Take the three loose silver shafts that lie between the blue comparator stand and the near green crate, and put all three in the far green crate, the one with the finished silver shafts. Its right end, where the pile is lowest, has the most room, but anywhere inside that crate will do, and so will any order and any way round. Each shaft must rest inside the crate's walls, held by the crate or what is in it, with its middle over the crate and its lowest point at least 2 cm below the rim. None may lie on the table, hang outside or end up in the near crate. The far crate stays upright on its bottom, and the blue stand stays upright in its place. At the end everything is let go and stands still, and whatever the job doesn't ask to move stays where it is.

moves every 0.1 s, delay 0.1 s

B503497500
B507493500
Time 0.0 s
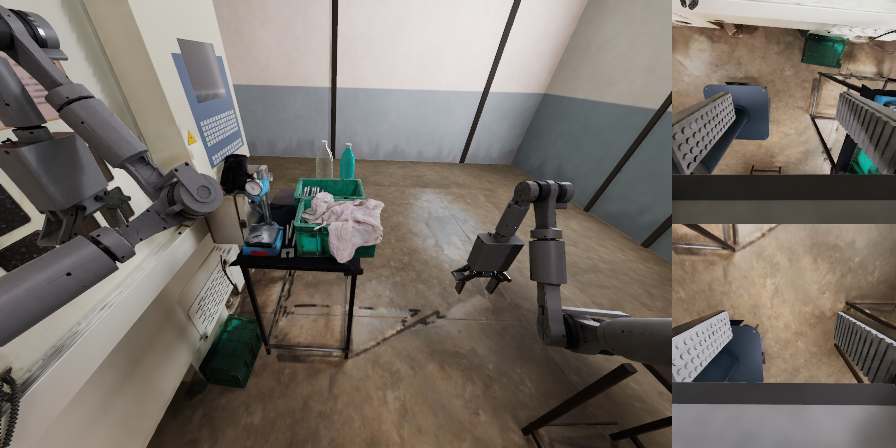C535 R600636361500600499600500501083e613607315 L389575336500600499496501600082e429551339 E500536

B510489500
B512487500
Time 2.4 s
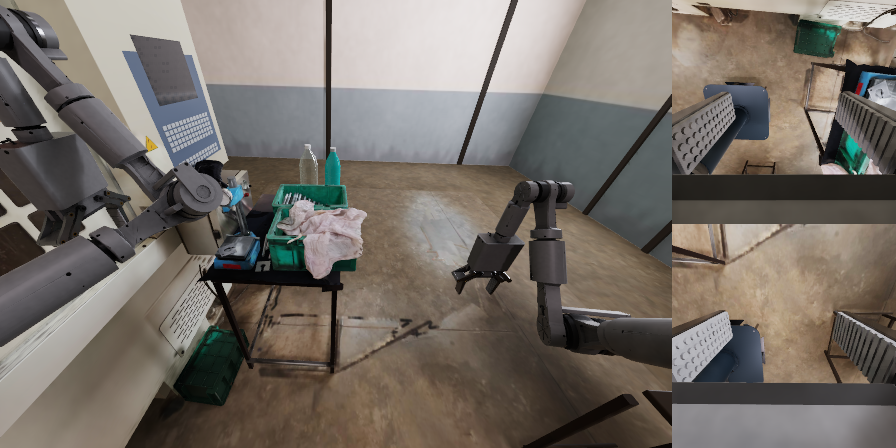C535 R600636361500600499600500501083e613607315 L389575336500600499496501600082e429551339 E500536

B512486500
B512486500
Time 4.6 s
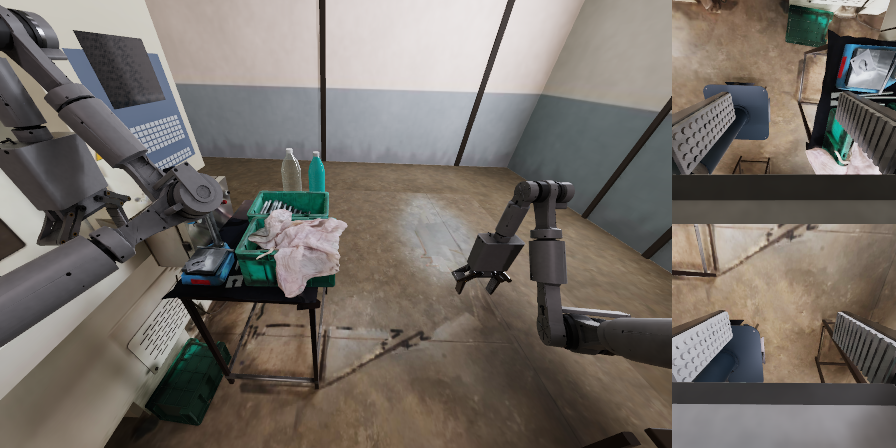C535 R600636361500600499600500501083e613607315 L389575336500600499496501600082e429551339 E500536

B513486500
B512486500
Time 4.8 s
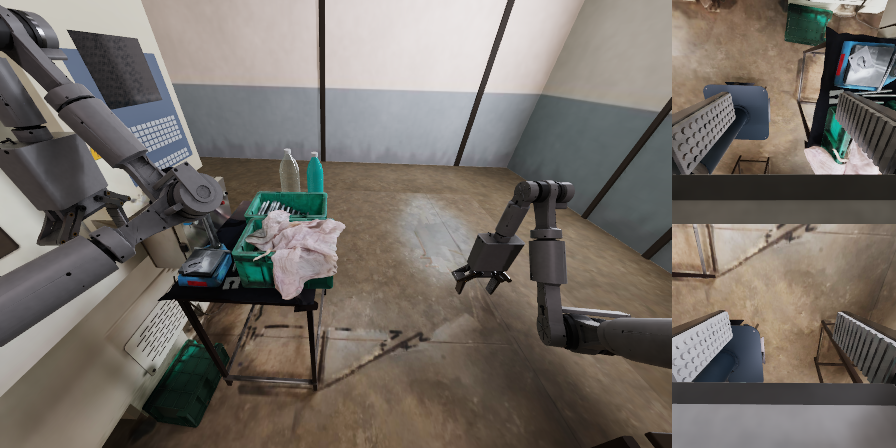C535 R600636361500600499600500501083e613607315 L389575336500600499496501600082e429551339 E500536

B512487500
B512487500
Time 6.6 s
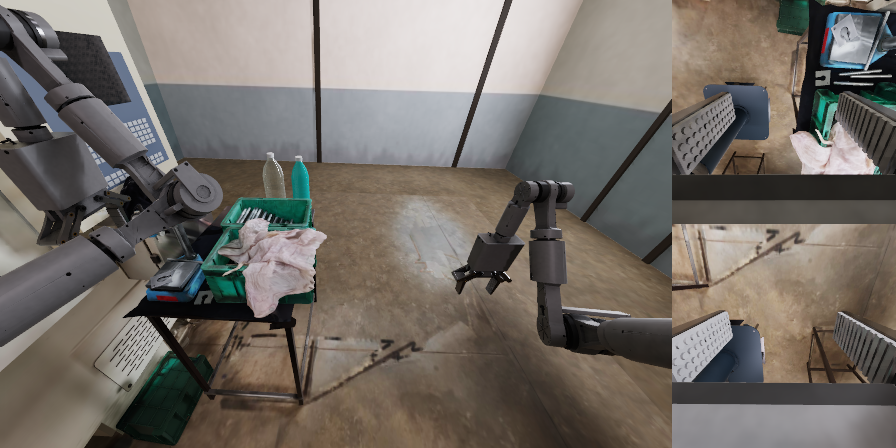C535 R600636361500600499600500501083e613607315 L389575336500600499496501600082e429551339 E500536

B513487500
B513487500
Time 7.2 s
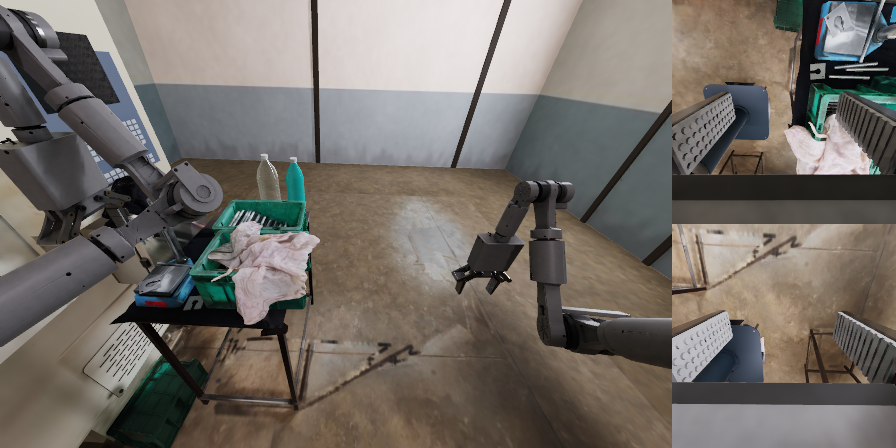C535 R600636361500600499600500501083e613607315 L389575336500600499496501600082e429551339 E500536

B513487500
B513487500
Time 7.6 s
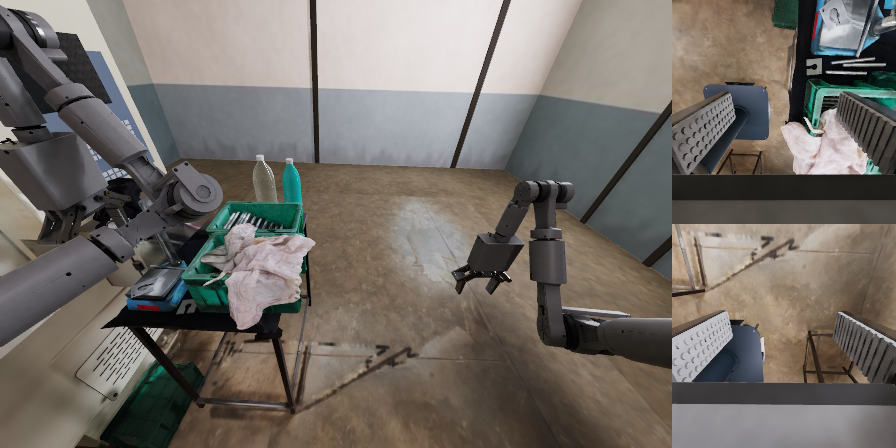C535 R600636361500600499600500501083e613607315 L389575336500600499496501600082e429551339 E500536

B512486500
B512487500
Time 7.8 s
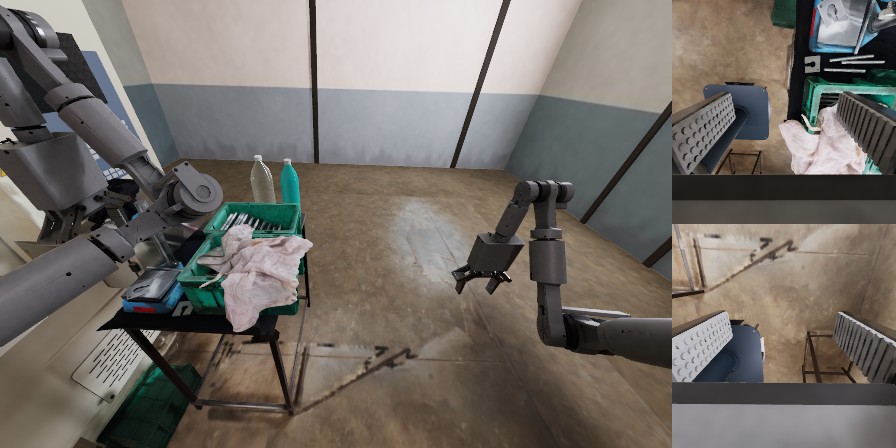C535 R600636361500600499600500501083e613607315 L389575336500600499496501600082e429551339 E500536

B513487500
B513487500
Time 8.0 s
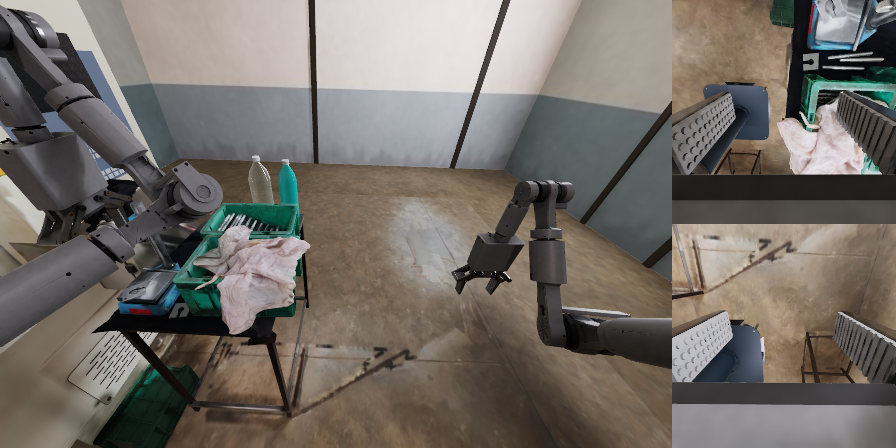C535 R600636361500600499600500501083e613607315 L389575336500600499496501600082e429551339 E500536

B513486500
B513486500
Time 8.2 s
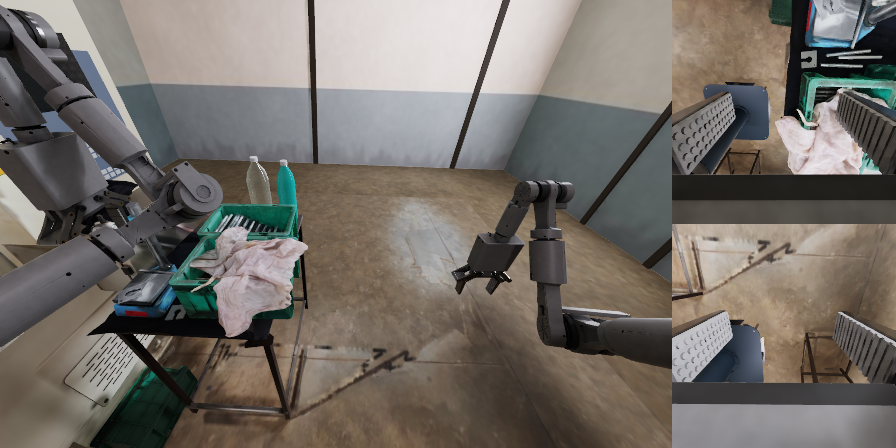C535 R600636361500600499600500501083e613607315 L389575336500600499496501600082e429551339 E500536

B512486500
B512487500
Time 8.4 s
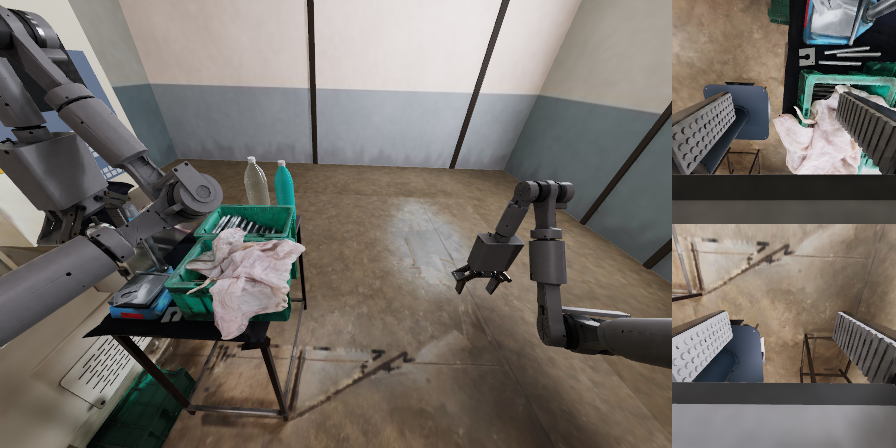C535 R600636361500600499600500501083e613607315 L389575336500600499496501600082e429551339 E500536

B512487500
B509490500
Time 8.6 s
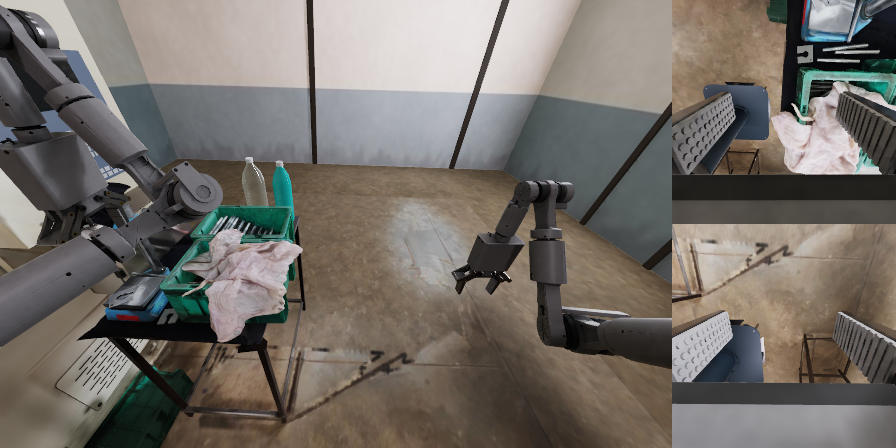C535 R600636361500600499600500501083e613607315 L389575336500600499496501600082e429551339 E500536

B506494500
hold
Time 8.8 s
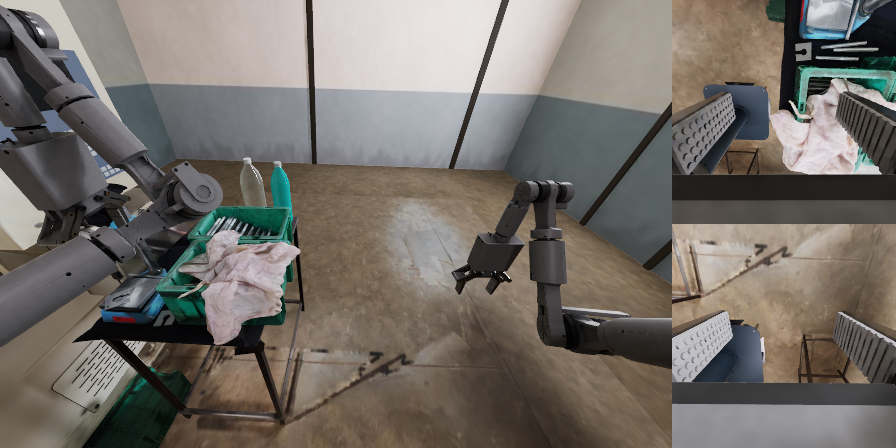C535 R600636361500600499600500501083e613607315 L389575336500600499496501600082e429551339 E500536

hold
hold
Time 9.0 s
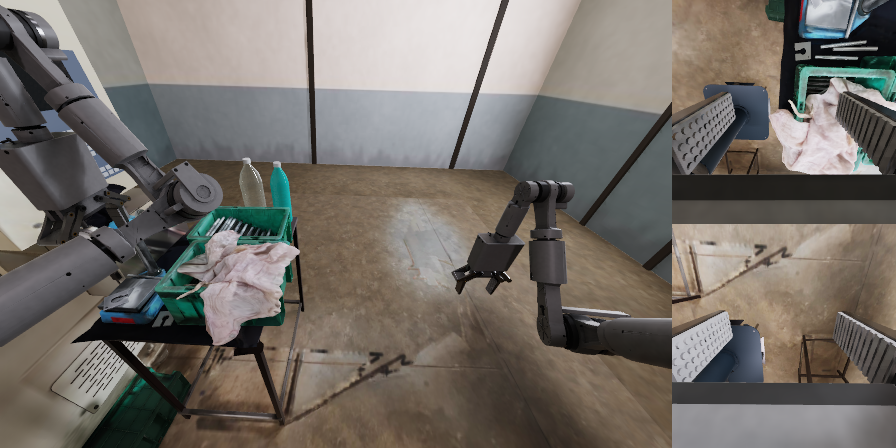C535 R600636361500600499600500501083e613607315 L389575336500600499496501600082e429551339 E500536

hold
L498501501e499501500
L493504505500500502500e497505500
L487508511500501503500e495510500
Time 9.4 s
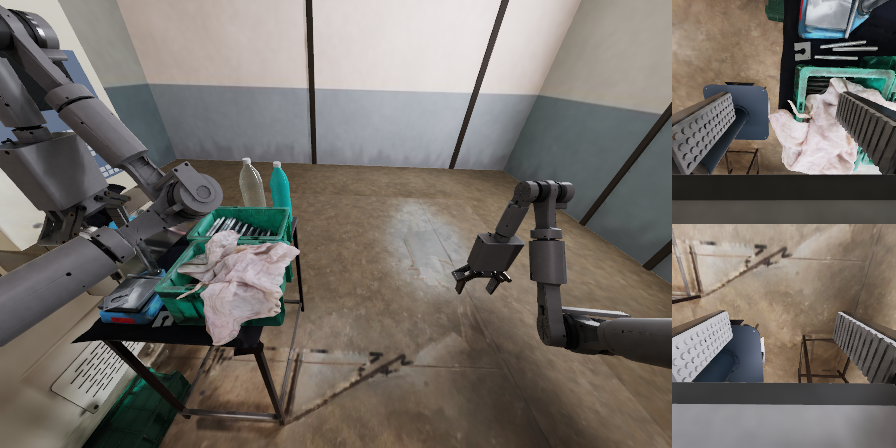C535 R600636361500600499600500501083e613607315 L388576336500600499496501600082e429551339 E500536

L481513516500502504500e492514501
L478517521500502505500e490518500
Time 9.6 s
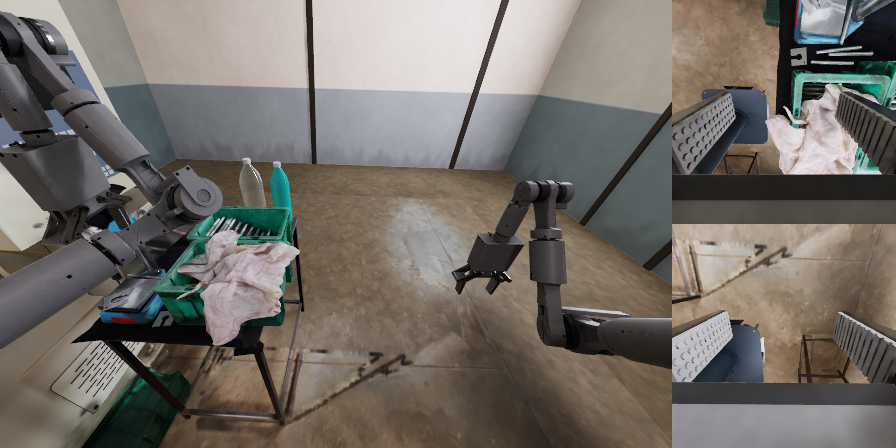C535 R600636361500600499600500501083e613607315 L385578340497600500497500600082e428554339 E500536

L476521525500502505500e488521500
L476524529500502504500e486523499
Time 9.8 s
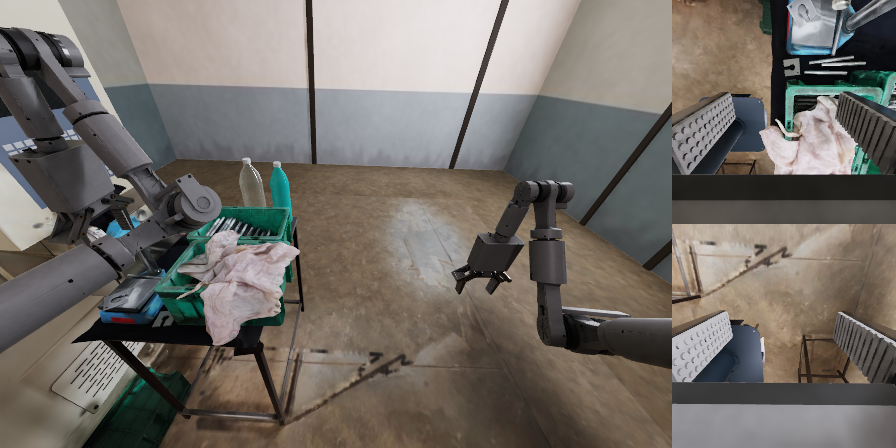C535 R600636361500600499600500501083e613607315 L380582345493600500498500600082e425558339 E500536

L478528532500503503500e484525498
L481533533501503502500e484527497
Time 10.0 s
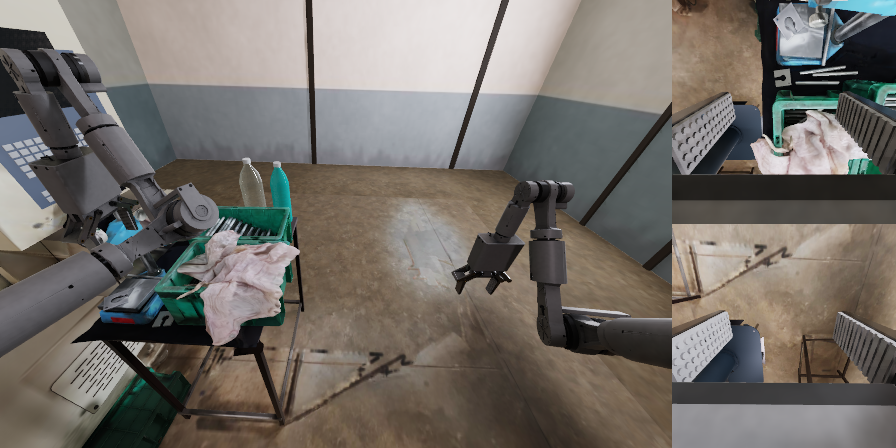C535 R600636361500600499600500501083e613607315 L375587352490600501500499600082e422563339 E500536

L486537533501502500500e483528495
L491539531501502498500e482527494
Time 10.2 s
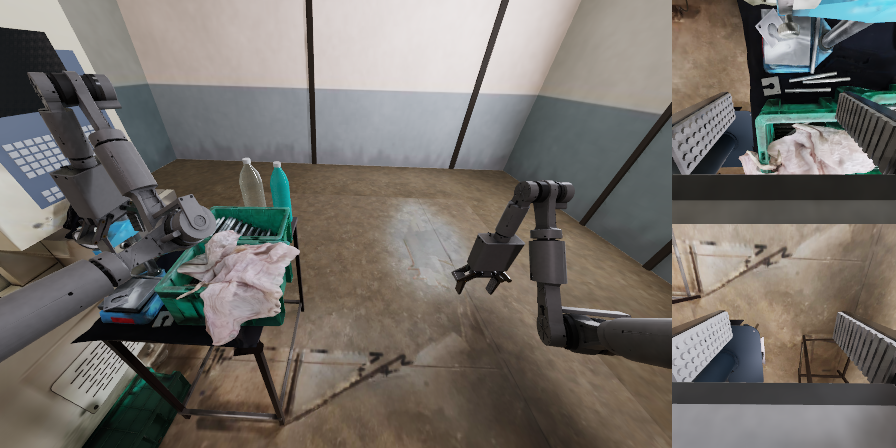C535 R600636361500600499600500501083e613607315 L371593358489599502502498600082e420568339 E500536

L495541528501502496500e483526493
L499541524500501495500e483524493
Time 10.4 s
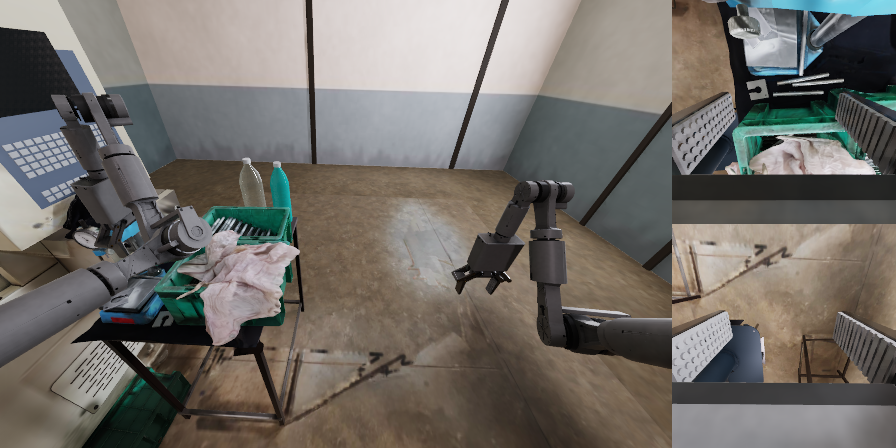C535 R600636361500600499600500501083e613607315 L369603367492600504504496600082e415575337 E500536

L503540520500500494500e484523492
L506537516500500493500e486521492
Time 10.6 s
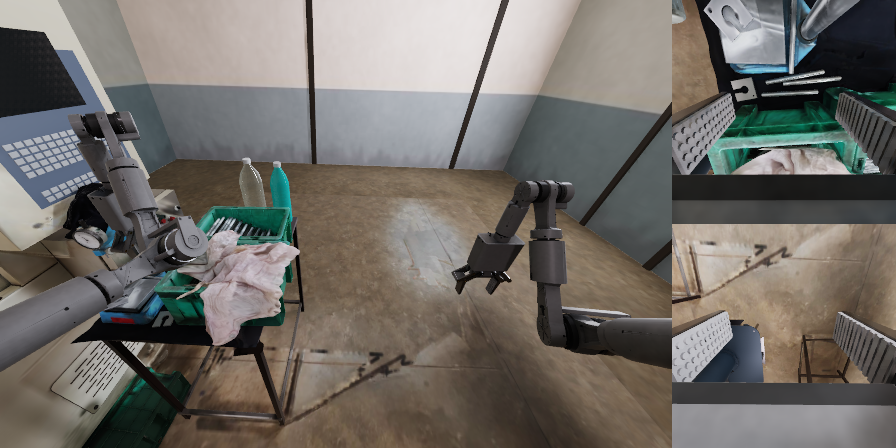C535 R600636361500600499600500501083e613607315 L370612373496600505504496600082e412580335 E500536

L508532512499499493500e488517493
L507527507499499495500e490514493
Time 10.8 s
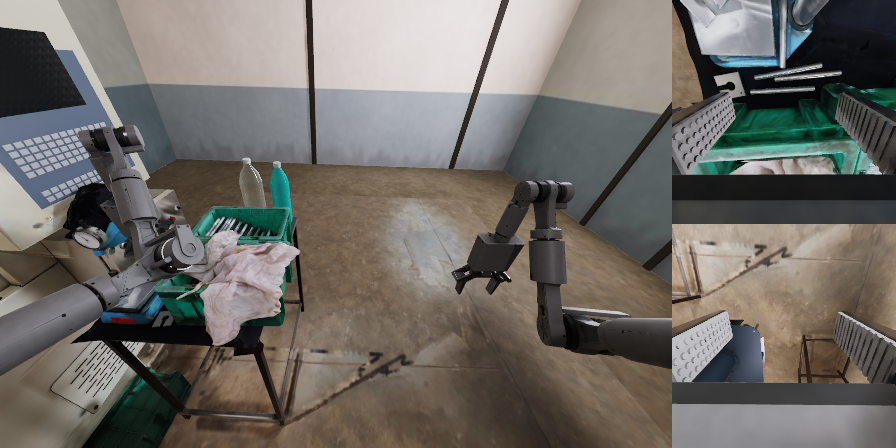C535 R600636361500600499600500501083e613607315 L372620377502600505503495600082e409584334 E500536

L506520504499499496500e493511494
L503512502e495506497
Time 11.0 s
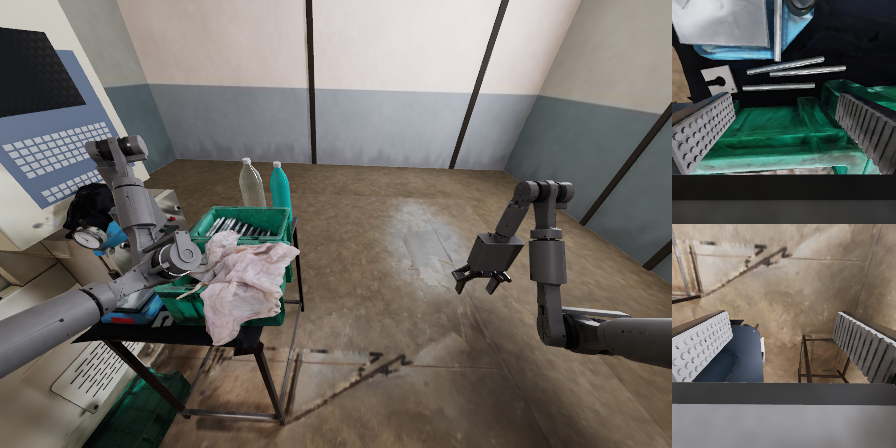C535 R600636361500600499600500501083e613607315 L373625378506600504502496600082e407587333 E500536

L500504501e498502499
hold
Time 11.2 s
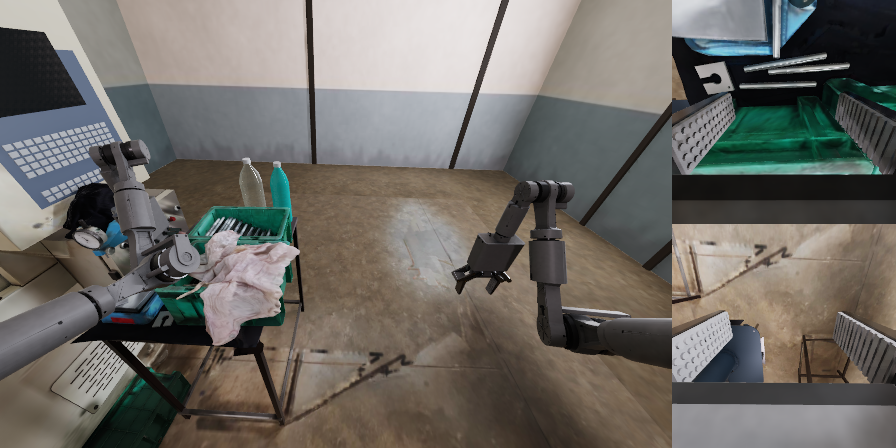C535 R600636361500600499600500501083e613607315 L374627378507600503502496600082e406588332 E500536

hold
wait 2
L503505499501499496460
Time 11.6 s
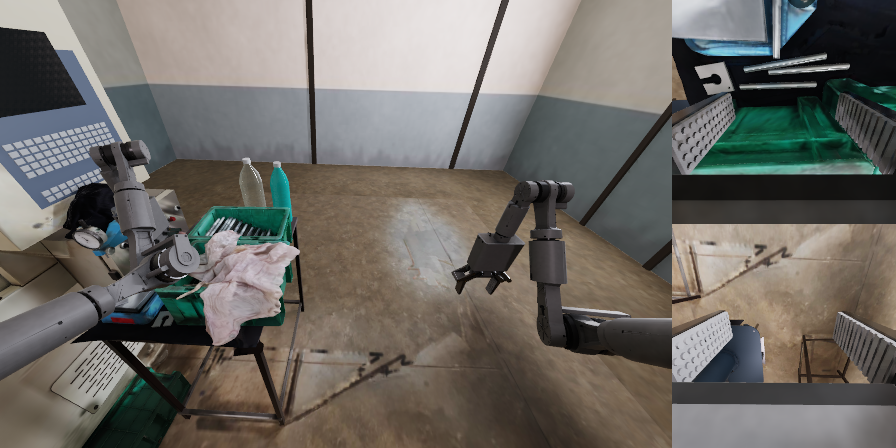C535 R600636361500600499600500501083e613607315 L374627378507600503502496600082e406588332 E500536

L505511498501498493460
L504513497501497493460
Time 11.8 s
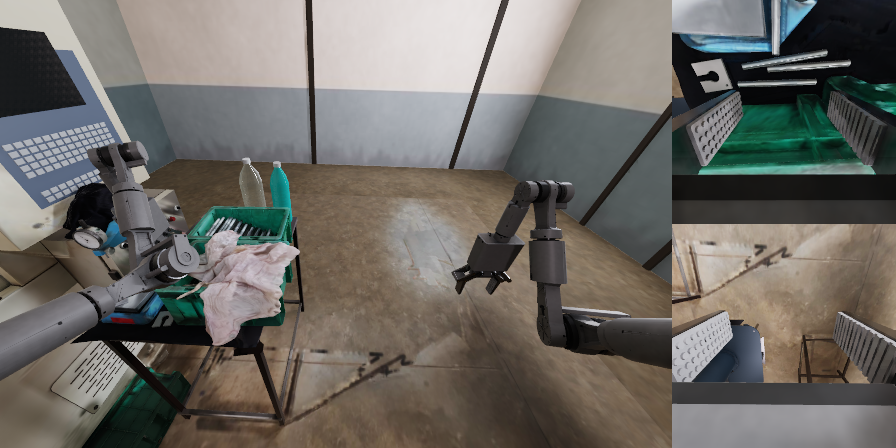C535 R600636361500600499600500501083e613607315 L375628378510599504501496600062e406588332 E500536

L504513498501497493460
L504512498500498494468
